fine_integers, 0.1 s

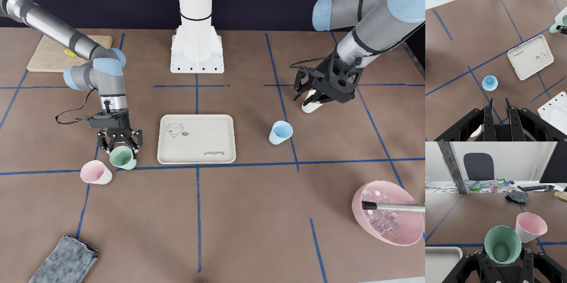R 573 -269 59, 73 -1 -68, -1 -100 0, 73. L 475 319 251, -8 -12 -99, -50 -85 14, 32. Camera 807 3 704, -40 7 -91, 6 100 5
57283,-26940,5863,28769,-126,12516,7273,47483,31865,25131,28969,-7933,-663,3204

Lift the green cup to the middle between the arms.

57164,-26953,9280,28829,147,12535,3303,47861,29597,25202,28965,-7938,-661,3136
